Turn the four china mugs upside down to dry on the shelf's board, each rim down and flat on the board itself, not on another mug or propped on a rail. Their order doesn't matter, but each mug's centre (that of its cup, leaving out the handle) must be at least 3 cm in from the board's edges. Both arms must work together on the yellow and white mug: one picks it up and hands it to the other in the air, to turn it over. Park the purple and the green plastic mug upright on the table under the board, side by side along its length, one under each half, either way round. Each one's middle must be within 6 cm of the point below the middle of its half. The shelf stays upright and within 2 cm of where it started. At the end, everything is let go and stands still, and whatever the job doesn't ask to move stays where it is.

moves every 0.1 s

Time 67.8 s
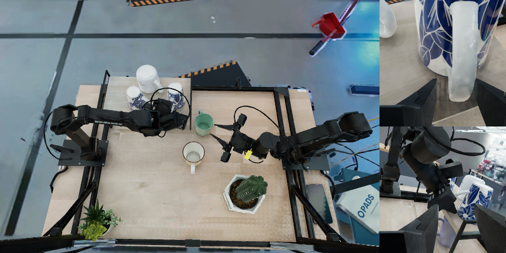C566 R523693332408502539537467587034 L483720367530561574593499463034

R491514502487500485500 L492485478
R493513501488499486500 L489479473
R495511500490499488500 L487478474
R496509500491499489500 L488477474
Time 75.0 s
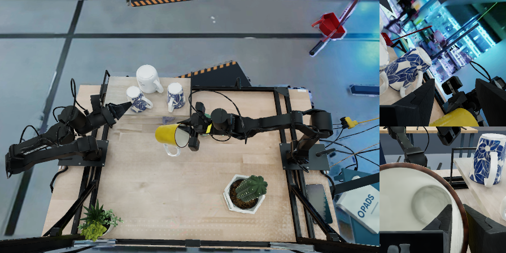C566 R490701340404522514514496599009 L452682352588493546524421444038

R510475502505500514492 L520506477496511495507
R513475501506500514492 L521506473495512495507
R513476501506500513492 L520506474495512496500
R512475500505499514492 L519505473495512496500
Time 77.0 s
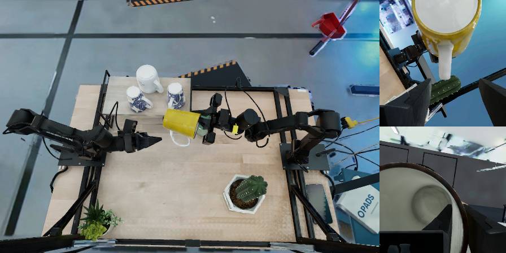C566 R504677341406468511517483597009 L479688319598484506487410458045

R502494500 L503500498
R501496500
R501496500
R501496500
R501496500
R501497500
R501496500
R501496500
R501495500
R501496500
R501496500
R501496500
R501496500
R501496500
R501496500
R501496500
R501496500
R501496500
R501496500
R501496500
R501496500
R501496500
R501496500
R501496500
R501496500
R501496500
R501496500 L511503500503502500500
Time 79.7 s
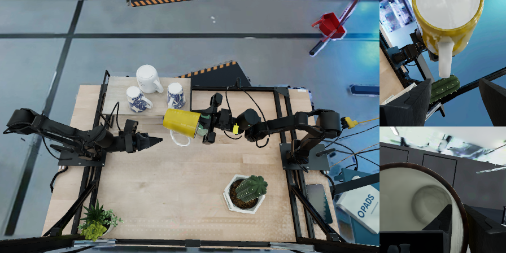C566 R504676341406468511517483597009 L480689319599484505487410458045

R501496500 L521505501505502501500
R501496500 L527502501504502501500
R501496500 L527499500
R501496500 L524498501
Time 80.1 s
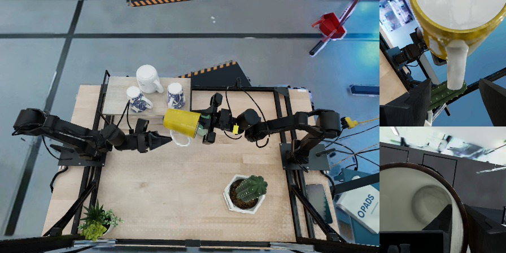C566 R504676341406468511517483597009 L490690319599485502488412454045

R501496500 L519498499
R501496500 L515498500
R501496500 L512498501
R501496500 L510499500
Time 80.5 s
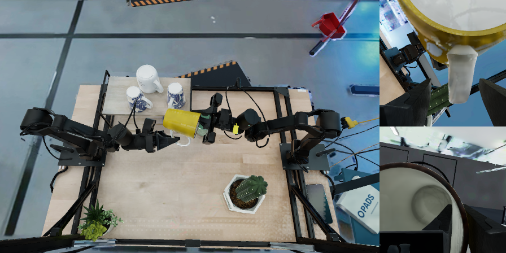C566 R504676341406468511517483597009 L496689320599485502488412454045

R501496500 L507499500
R501496500 L505499500
R501496500 L505499500
R501496500 L505499500
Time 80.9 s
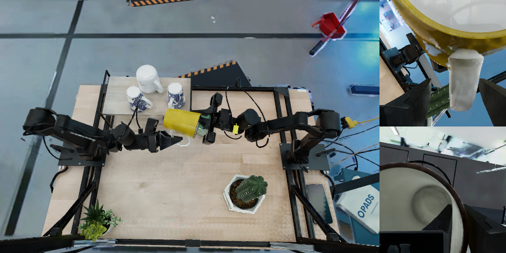C566 R504676341406468511517483597009 L498689320599485502488412454045

R501496500 L505499500
R501496500 L505499499501500500500
R501496500 L503499499501500500460
R501496500 L501499500500500500460
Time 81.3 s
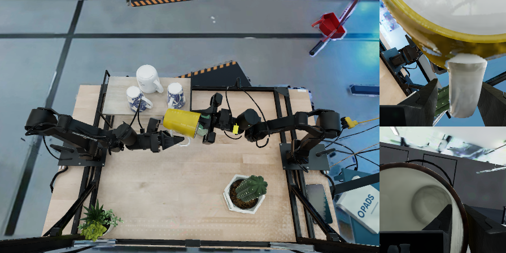C566 R504677341406468511517483597009 L500689320599485502488412454023

R501496500 L500499500500500500468
R501496500 L500500500500500500488
R501496500 L500499500500500500487
R501496500 L500500500500500500487
R501495500500500502526
R501495500500500502526
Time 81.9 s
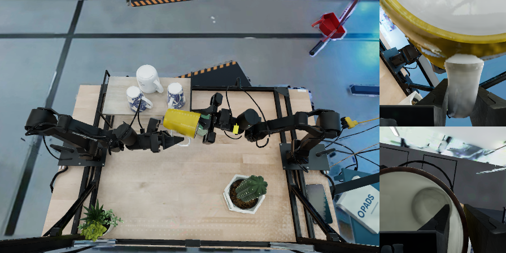C566 R504675340406466511517483597022 L500689320599486502488412454014

R501495500500500501521
L500497500
hold
hold
